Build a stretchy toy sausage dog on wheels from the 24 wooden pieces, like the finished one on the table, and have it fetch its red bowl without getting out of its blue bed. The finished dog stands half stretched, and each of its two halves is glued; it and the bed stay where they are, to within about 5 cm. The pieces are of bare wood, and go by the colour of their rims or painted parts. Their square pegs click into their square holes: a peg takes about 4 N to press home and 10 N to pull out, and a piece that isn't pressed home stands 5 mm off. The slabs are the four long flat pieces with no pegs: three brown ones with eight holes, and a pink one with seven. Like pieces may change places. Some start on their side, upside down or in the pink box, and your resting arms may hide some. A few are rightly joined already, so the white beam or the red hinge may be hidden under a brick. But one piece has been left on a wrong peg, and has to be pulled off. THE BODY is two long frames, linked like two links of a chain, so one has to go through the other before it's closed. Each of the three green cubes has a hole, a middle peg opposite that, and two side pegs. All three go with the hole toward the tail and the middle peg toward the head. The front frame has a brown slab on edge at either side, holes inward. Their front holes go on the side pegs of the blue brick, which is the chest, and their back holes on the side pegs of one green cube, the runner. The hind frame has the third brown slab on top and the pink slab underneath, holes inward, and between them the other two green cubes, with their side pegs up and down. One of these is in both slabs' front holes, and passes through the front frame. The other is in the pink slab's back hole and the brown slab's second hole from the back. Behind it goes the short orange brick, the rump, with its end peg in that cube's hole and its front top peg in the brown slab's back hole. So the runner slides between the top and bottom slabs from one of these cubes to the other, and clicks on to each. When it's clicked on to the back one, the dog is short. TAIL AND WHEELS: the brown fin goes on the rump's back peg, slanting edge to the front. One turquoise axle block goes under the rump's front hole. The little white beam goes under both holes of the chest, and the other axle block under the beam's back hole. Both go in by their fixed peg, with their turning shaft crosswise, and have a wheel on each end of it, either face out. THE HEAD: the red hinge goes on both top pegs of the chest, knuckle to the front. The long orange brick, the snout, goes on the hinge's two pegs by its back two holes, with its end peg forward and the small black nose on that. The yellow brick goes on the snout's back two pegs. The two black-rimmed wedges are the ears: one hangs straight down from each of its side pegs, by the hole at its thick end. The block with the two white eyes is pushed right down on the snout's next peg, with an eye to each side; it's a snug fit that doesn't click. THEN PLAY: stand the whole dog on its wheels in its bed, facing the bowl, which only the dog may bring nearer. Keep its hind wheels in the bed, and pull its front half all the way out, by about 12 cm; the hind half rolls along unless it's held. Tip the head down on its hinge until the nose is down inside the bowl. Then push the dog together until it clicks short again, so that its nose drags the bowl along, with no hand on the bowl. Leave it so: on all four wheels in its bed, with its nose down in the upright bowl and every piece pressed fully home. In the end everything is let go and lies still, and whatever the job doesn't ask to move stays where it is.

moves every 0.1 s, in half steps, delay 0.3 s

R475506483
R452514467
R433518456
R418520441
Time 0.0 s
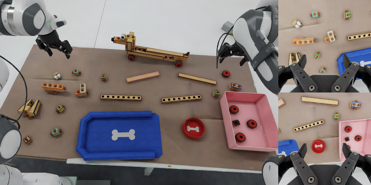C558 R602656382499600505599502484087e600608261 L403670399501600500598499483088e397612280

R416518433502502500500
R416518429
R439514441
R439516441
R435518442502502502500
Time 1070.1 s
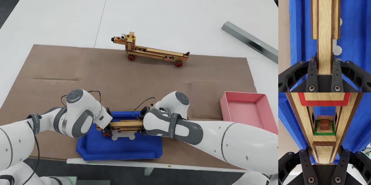C558 R500729335452588499504501400064e590609258 L466730334530596501504500400032e389610249

R484498503 L494504502
R484496503500500498490 L494504502500502498490
R488496503 L494504500
R494496502 L494504500
R496496502 L496504498
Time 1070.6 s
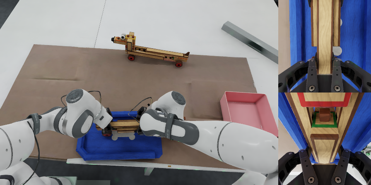C558 R496729335452588499504500400064e588609259 L466730334530595501504500400032e389610249

R496496502 L498504498
R498496502 L498504498
R498496502 L498504498
R498496502 L498502498
R498496502
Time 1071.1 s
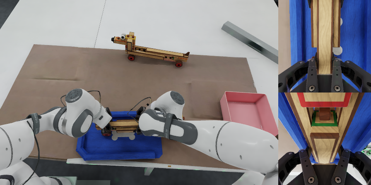C558 R496729335452588498503500400064e587609259 L466730334530595501504500400032e389609249

R498496502 L498502498
R496496500 L500502498
R492498500500502500490
R492498500 L502500498500498500490
R490496501
R488498501 L502500496
R488498501 L502500494
R486498503 L504500494
R486496503500504500490 L504500494500496502490
R484496503 L504500492
R482498503 L504500492500496500490
R482496503 L506500492
R480496503 L505500490
R480496503 L506500492
R482498501 L506500492
R482496501 L506500494
R482496499 L506500494
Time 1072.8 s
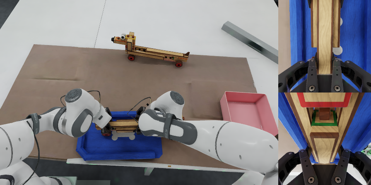C558 R495729335452588499502500400064e587609260 L466730335531595501504500400032e389609249

R490496501 L502500496
R496496500500498502490 L502502498500498500490
R498496500 L502500500
R498496500500498500490 L502500500500500502490
R498496500
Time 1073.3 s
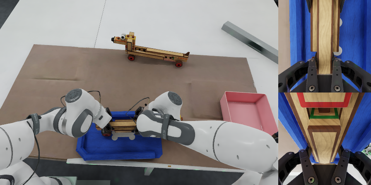C558 R493730335452588499502500400064e586609260 L466730334531595501504500400032e389609250

R498496502 L502500498
R498496502
R498496502
R500496502
R500496502
R500496502
R500496502
R500496502
R500496502
R496496500 L502502500
R494496500 L504502500500500500490
R490498499 L506502502
R488498499 L508502502
R486498499 L510502499
R482496499500502500490 L512500499
R480496499 L512500499
R478496499500500500490 L514500501
R478496499 L514500501
R478496499 L514500501
R478496499 L514500501
R478496499 L514500501
R478496499 L514500501
R478496499 L514500501
R478496499 L514500501
R478496499 L514500501
R478496499 L514500501
R478496499 L514500501
R490496499 L508500500
R498496500 L502500500
R500496500
R508496500 L496500500
R514496499 L492500500
R516496499 L492500500
R522496501 L488500501
R528496500 L484500499
R528496500 L484500499
R530496500 L482500499
R534496500 L480500501
R534496500 L480500501
R534496500 L480500499
R534496500 L480500499
R534496500 L480500499
R534496500 L480500499
R534496500 L480500499
R534496500 L480500499
R534496500 L480502499
R534496500 L480502499
R534496500 L480502499
R520498501 L488500499
R508500500 L496500500
R502502500 L500500500
R496504500 L502500500
R496504500500500500522
R496504500500500500522
R496504500500500500522
R498506500500500500517
R502510496
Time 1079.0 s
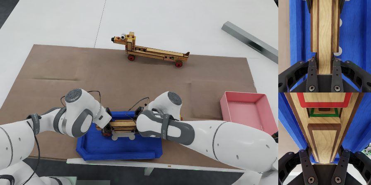C558 R493730335452588499502500400066e586609260 L466730334531595501504499400032e389609250

R504514494
R504514496
R506514496
R506512498
R504510500
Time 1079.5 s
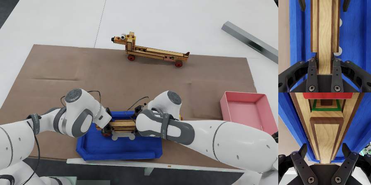C558 R492728336452588499502500400086e586609260 L466730334531595501504499400032e389609250

R502506502
R500504502
R512478503
R524454505
R536426502 L502500500500500500522
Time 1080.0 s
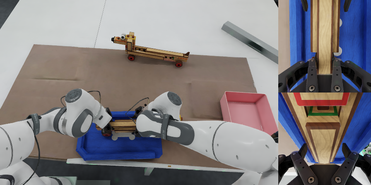C558 R493730335452588499501499400086e586609260 L466730334531595501504499400032e389609250

R548402497 L502500500500500500522
R556390491 L502500500500500500522
R555384479 L502500500500500500517
R554388469
R552394461
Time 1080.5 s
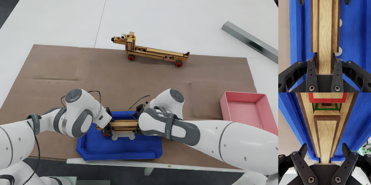C558 R494723336452587499502500400086e590609257 L467730334531595501504500400043e389609250

R550398457
R547402455502502494500
R545404453502504494500
R543404453502504494500
R543404455504504494500
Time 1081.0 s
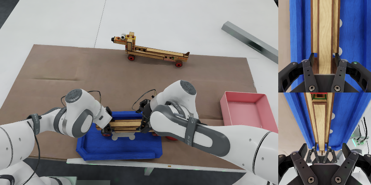C558 R499704332450587497503499400086e602607247 L467730334531595501504500400054e389609250

R542418464504504492500
R537444478504506492500 L492478498
R533468490504506492500 L482452499
R528486500504506492500 L474424500
R528496504503506490500 L462400498
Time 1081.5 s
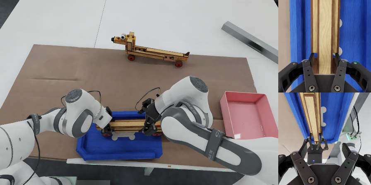C558 R501688323449586496504498400086e611608238 L467730334531595501504500400054e389610249

R528496504503506490500 L456394495
R528496504503506490500 L447392491
R522494503504504494500 L443396489
R516492499 L443400489
R510492497 L441402491
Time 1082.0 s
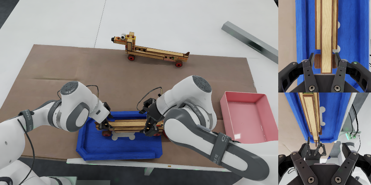C558 R503686323450587497503499400086e613609235 L465719335532595499503498400054e385611244

R506498496 L441406491
R504502498 L443416491
R502506498 L451432491
R500506500 L455444491
R498504500 L459454492
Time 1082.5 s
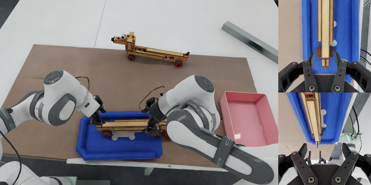C558 R505685323452588499502500400086e614610234 L458702335532595500503499400054e379614233

L461460492
L465464492
L467468492
L467472492
L467474490
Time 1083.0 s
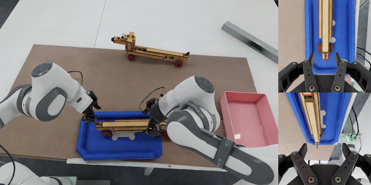C558 R505686323452588499502500400086e614610234 L454693335532595500503499400054e377616229

L467474490
L467474490
L471480490
L473484490
L475490489
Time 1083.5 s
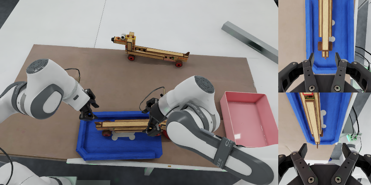C558 R505685323452588499501500400086e614610234 L452689335532595500503499400054e377617228

L475492491
L475492491
L475492491
L479492491
L488494493
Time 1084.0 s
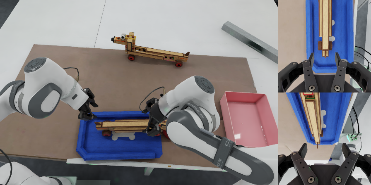C558 R505685323452588500501500400086e614610234 L452688335532595500503499400054e376617228

L494498494
L498504496
L500510498
L500510498
L502506500
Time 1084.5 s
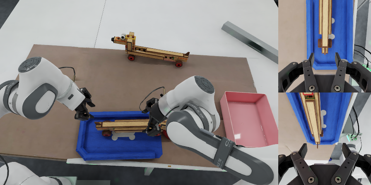C558 R505685323452588500501500400086e614610234 L449686334531595501504500400054e375618226

L502502502
L502500504
L502500504
L502500504
L502500504
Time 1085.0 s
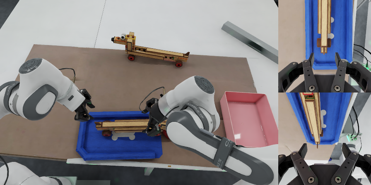C558 R505685323452588499502500400086e614610234 L449687333531595500504499400054e375618225

hold
hold
hold
hold
hold
hold
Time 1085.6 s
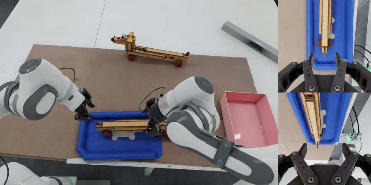C558 R505685323452588499502500400086e614610234 L449687334531595501504500400054e375618225

hold
hold
hold
hold
hold
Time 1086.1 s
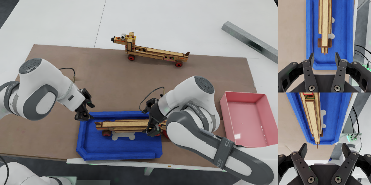C558 R505685323452588499502500400086e614610234 L449687334531595501504500400054e375618225

hold
hold
hold
hold
hold
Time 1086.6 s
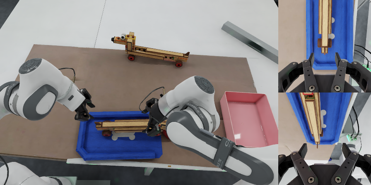C558 R505685323452588499502500400086e614610234 L449687334531595501504500400054e375618225

done
